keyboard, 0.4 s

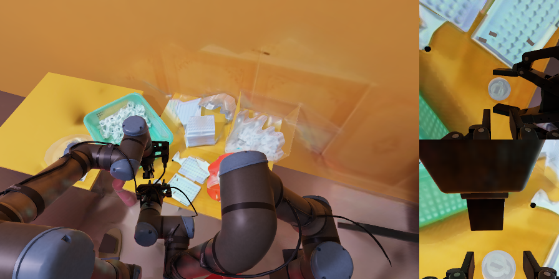R -228 1027 451, -6 53 85, 100 0 7, 55. L -239 953 459, 0 100 -6, 8 -5 -100, 23. Camera 1046, 0 84 55, 100 0 0

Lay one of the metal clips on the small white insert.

R> r15 s4 x1
